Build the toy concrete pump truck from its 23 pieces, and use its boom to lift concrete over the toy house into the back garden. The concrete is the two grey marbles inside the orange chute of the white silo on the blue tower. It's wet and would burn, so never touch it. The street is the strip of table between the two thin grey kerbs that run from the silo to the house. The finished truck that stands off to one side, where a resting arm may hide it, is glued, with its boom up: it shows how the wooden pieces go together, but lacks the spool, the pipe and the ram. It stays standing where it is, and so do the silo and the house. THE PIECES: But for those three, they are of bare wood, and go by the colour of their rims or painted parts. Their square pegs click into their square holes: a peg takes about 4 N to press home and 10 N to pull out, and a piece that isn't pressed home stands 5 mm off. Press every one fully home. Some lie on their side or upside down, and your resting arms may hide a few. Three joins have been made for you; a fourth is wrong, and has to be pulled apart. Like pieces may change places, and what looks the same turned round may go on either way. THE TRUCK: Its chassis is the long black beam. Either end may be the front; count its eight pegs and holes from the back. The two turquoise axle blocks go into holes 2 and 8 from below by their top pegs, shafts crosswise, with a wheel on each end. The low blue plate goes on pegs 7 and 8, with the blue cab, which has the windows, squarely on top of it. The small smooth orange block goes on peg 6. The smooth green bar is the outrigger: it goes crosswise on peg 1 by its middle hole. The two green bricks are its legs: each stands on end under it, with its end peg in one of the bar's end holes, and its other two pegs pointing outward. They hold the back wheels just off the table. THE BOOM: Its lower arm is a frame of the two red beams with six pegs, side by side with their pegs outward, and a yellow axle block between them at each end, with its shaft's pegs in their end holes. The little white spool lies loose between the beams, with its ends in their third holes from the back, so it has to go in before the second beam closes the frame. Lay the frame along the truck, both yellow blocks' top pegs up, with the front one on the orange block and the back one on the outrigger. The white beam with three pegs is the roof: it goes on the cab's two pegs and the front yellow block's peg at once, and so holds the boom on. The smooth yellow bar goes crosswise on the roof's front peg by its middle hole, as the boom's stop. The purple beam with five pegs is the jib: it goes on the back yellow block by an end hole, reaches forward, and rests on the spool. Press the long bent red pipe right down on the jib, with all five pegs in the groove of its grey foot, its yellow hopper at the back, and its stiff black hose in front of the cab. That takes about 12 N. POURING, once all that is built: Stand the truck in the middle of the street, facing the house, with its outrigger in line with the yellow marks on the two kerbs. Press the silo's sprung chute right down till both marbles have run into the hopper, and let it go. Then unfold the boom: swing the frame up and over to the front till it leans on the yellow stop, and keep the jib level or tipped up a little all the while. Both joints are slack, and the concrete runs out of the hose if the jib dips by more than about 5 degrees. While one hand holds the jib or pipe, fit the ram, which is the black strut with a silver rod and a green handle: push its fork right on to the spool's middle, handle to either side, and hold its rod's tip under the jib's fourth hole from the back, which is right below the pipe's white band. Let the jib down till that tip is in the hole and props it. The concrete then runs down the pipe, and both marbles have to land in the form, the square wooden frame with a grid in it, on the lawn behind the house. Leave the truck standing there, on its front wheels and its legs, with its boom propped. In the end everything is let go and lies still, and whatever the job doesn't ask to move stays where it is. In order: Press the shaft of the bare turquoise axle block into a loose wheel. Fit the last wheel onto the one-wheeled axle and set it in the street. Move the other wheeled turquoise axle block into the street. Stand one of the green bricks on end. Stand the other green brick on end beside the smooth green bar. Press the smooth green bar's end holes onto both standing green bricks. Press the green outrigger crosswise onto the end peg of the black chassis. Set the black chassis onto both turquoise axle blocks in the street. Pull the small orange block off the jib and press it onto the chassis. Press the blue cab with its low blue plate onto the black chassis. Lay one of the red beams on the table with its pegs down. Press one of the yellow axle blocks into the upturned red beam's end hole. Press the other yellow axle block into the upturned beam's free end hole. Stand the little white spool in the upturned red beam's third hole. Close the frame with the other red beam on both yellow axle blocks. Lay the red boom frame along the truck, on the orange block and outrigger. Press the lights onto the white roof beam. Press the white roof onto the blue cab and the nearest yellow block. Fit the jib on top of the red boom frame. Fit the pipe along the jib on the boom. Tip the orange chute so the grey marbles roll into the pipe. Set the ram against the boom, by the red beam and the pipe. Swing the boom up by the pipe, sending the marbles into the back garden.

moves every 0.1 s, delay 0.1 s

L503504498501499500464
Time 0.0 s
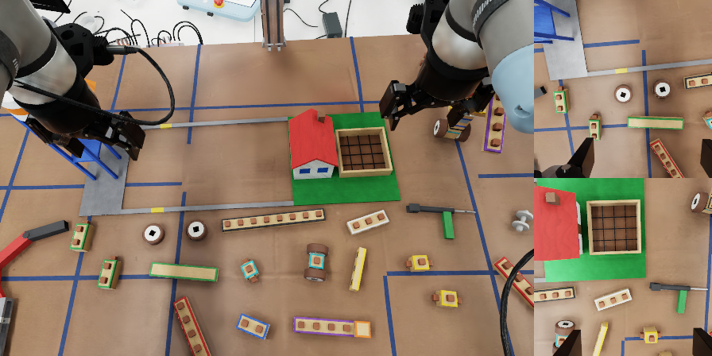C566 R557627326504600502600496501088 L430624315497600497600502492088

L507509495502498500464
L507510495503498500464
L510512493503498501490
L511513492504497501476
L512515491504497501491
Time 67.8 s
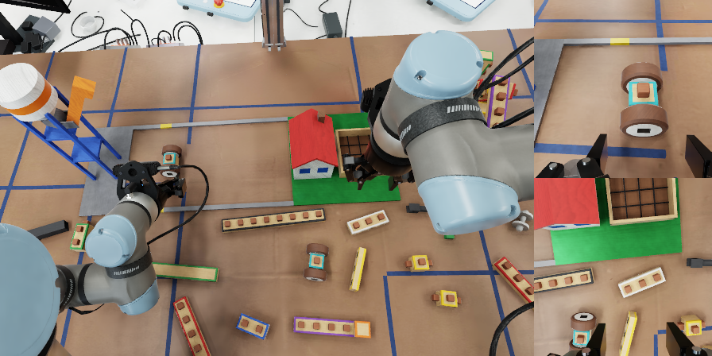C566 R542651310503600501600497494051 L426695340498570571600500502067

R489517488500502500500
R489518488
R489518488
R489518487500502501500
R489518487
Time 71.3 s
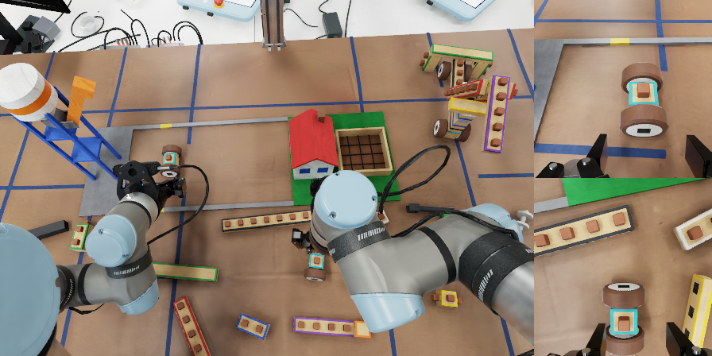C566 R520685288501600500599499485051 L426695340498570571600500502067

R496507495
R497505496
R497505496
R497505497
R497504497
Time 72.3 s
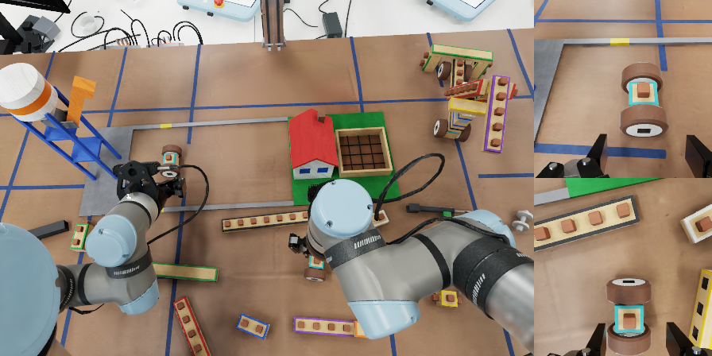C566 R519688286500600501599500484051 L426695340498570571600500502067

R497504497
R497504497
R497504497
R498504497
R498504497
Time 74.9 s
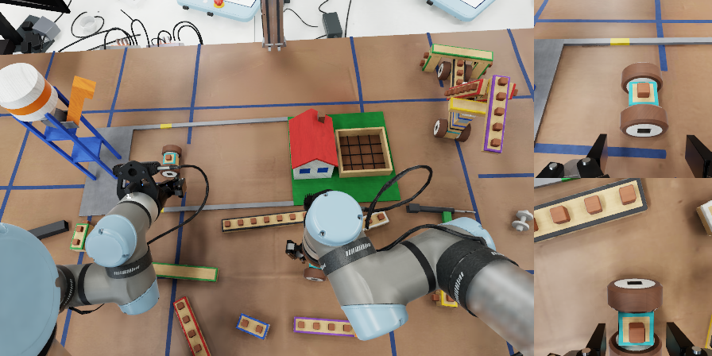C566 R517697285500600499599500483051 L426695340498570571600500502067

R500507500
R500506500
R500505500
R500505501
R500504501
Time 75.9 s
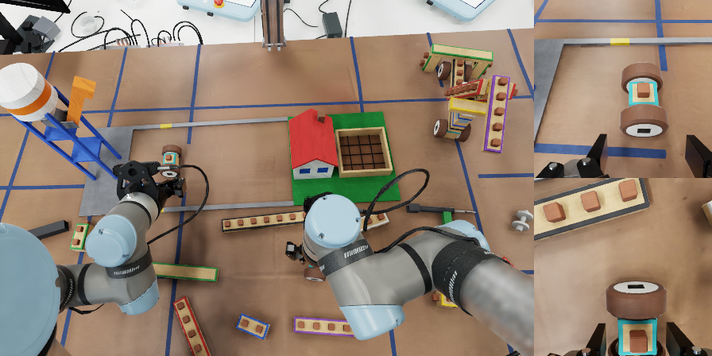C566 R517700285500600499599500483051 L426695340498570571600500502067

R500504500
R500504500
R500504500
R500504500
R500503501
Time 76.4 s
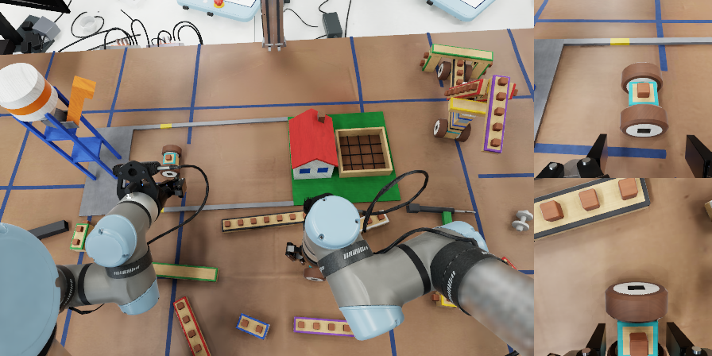C566 R517701285500600499599500483051 L426695340498570571600500502067

R500502501
hold
hold
R501500500500500500460
R501499500500500500460
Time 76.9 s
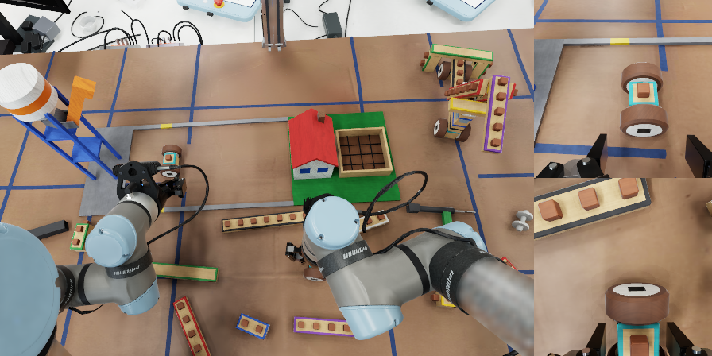C566 R517702285500600499599500483051 L426695340498570571600500502067

R501499500500500500460
hold
R500499500500500500462
R500499500500500500468
R500500500500500500468
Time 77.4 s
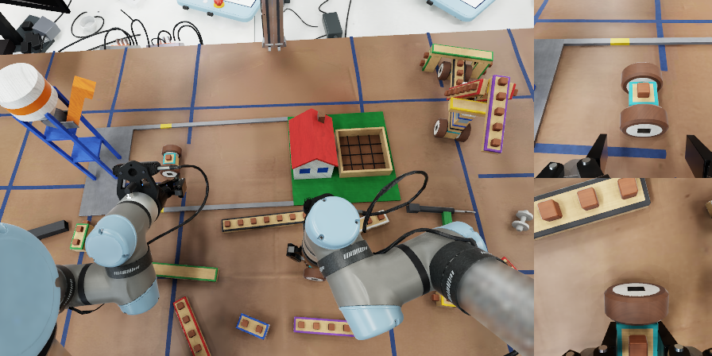C566 R517702285500600499599500483032 L426695340498570571600500502067

R500500500500500500468
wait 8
R500495501
R500490500
R496479506
R493469511
R490471515501499500490
R488475517
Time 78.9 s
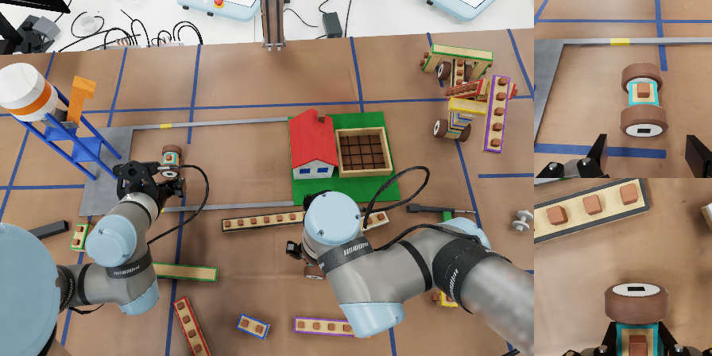C566 R517698286500600499599500483032 L426695340498570571600500502067

R487480518
R487485519500498500490
R487487519
R487489519
R487490519500498500490
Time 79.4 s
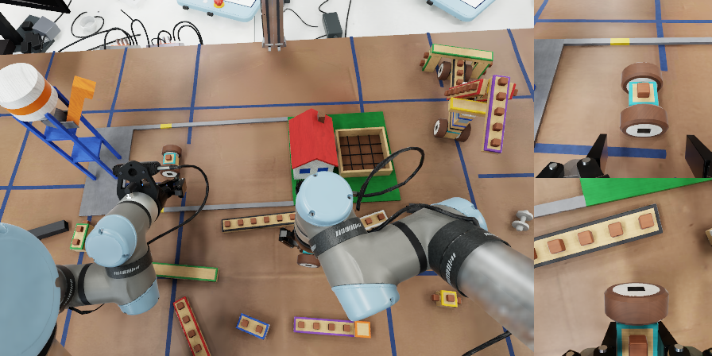C566 R513692291500600500599500484032 L426695340498570571600500502067

R490492515
R490493515
R489494515500498500490
R488495517
R487495518
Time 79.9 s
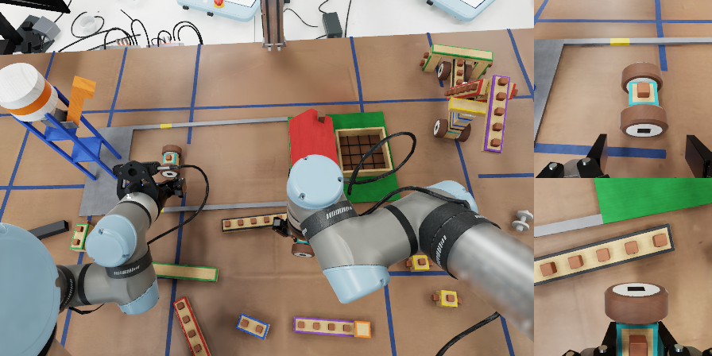C566 R510690296500600500599500486032 L426695340498570571600500502067

R486495519500498500490
R486495520
R486494520
R487495519500498500490
R487496519
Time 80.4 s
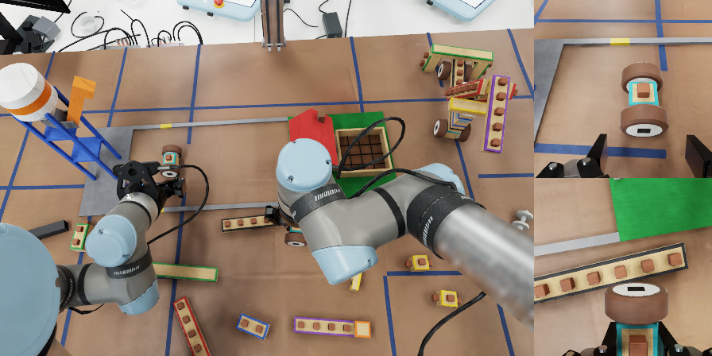C566 R507688302500600500599500487032 L426696340498570571600500502067

R486497519
R486498519500498500490
R486499520
R486499520499498500490
R485499520
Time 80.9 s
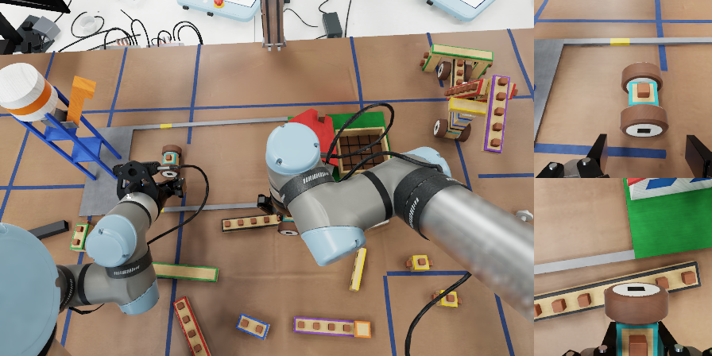C566 R503687308500600500599500489032 L426695340498570571600500502067

R485499520499498500490
R486500519
R486500519500498500490
R486500519
R486500520500498500490
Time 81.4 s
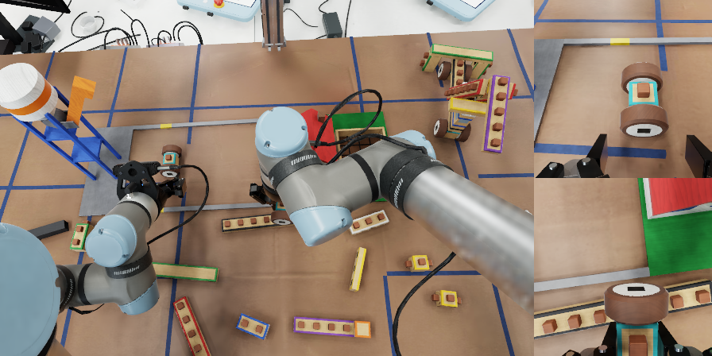C566 R499687314500600499600500491032 L426695340498570571600500502067

R486500520
R486500520500498500490
R485500520
R485500520500498500490
R486500519
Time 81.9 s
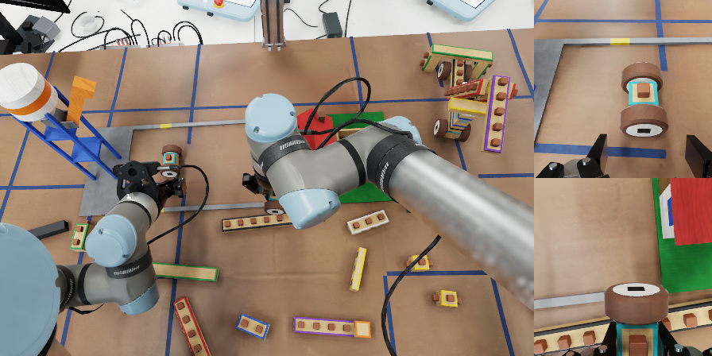C566 R495687321500600500600500492032 L426695340498570571600500502067

R486500520500498500490
R486501520
R486501520500498500490
R486501520
R485501520500498500490
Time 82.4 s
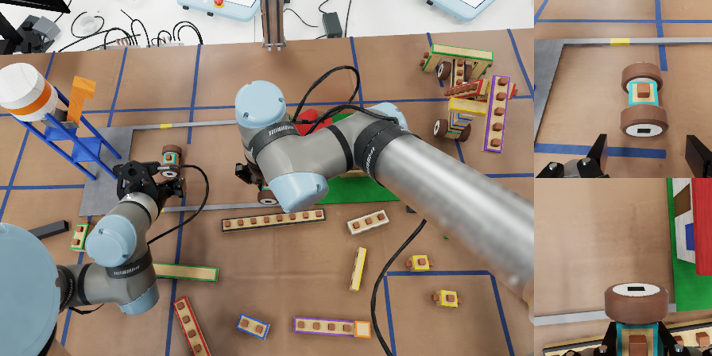C566 R491687327500600500600500494032 L426695340498570571600500502067

R485501520
R485501520500498500490
R486501519
R486503519500498500490
R486504519499498500490
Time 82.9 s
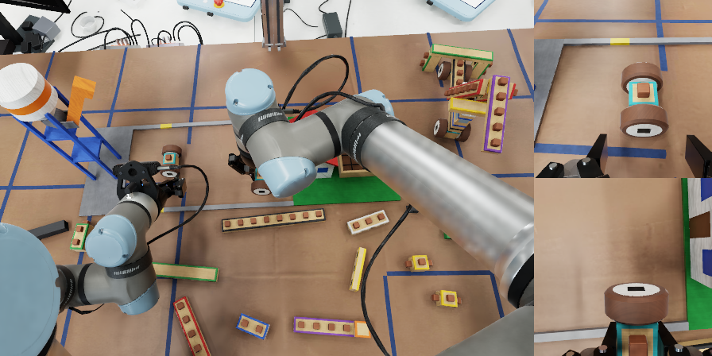C566 R487687333500600500600500496032 L426695340498570571600500502067

R486505519
R486506519499498500490
R486506519500498499490
R486507519
R486507519500498500490
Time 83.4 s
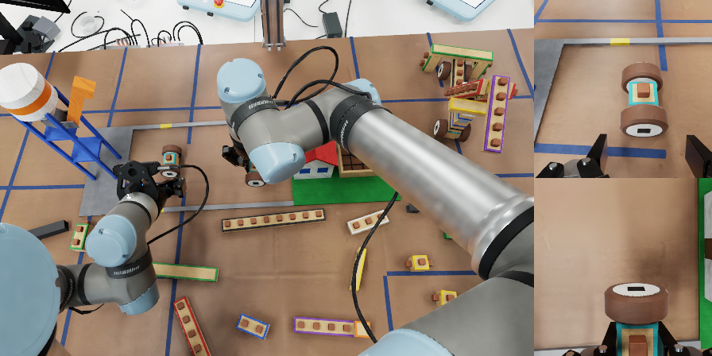C566 R483689339500600499600500497032 L426695340498570571600500502067

R487506518
R487507518500498500490
R487508518
R487509518500498500490
R487510518
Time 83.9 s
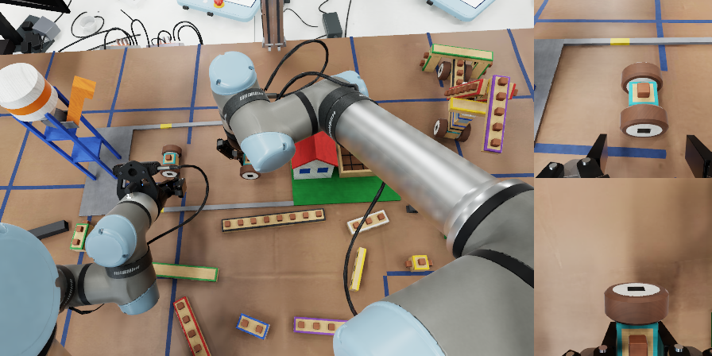C566 R480691345500600499600500499032 L426695340498570571600500502067

R487510517500498500490
R488509516
R489509514
R490508513
R492508510500498500490
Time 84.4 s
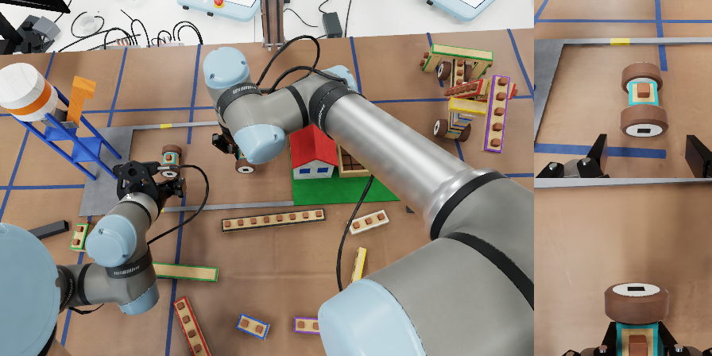C566 R477693350500600500600500501032 L426695340498570571600500502067

R493509508
R494510506
R495510505
R496510504
R496509504
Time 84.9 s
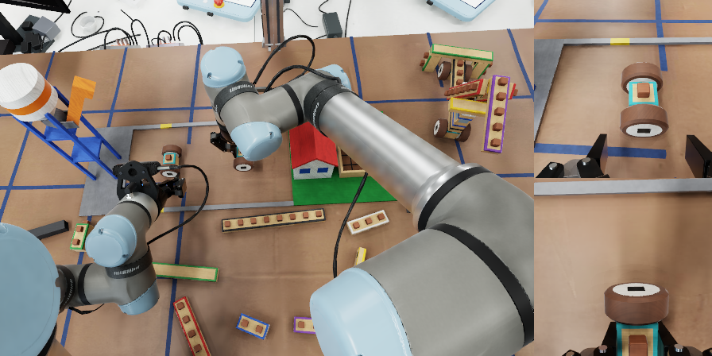C566 R475696353500600500600500502032 L426695340498570571600500502067

R496508503
R496507503
R497506502
R498505501
R498505501
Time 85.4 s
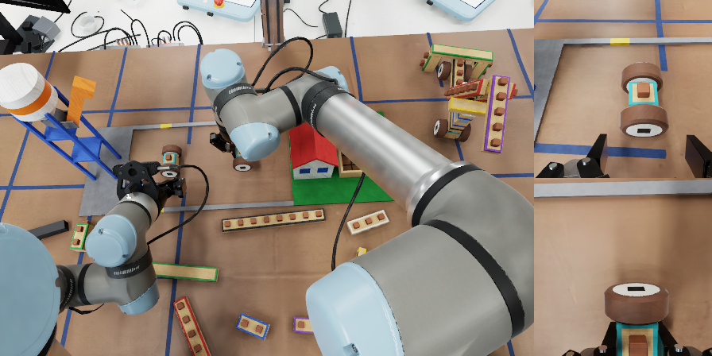C566 R474698354500600500600500502032 L426695340498570571600500502067

R498505500
R499505500
R499505500
R499505500
R499505499
